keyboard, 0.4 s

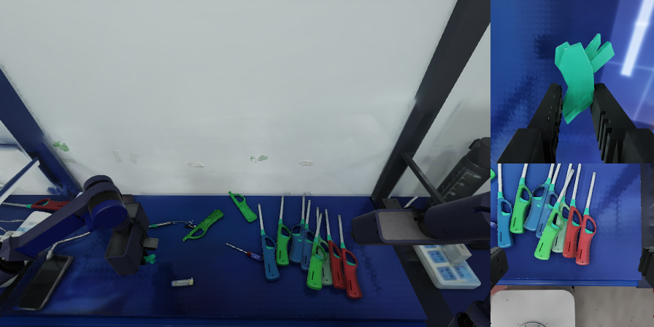R 258 418 249, 1 90 44, 100 0 0, 82. L -289 623 304, 0 100 -1, 11 -1 -99, 16. Base. Camera 693, -1 67 74, 100 1 0

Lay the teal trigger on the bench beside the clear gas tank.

R> d1 L> d182 f27 s43 i1 e9 x16 B 0 0 -0.3
